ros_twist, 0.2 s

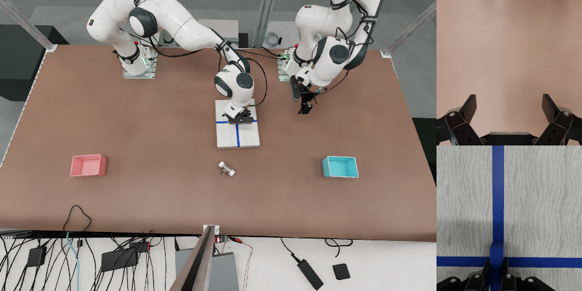R 397 129 69, 0 1 -100, 6 -100 -1, 15. L 358 442 170, 0 0 -100, -100 -5 0, 88. Camera 872 33 1034, -31 -1 -95, -2 100 0

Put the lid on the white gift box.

right_twist: {linear: {x: -0.002, y: 0.002, z: -0.019}, angular: {x: -0.01, y: 0.00, z: 0.00}}
right_gripper: {position: 0.005}
left_twist: {linear: {x: 0.000, y: 0.000, z: 0.000}, angular: {x: 0.00, y: 0.00, z: 0.00}}
left_gripper: {position: 0.088}
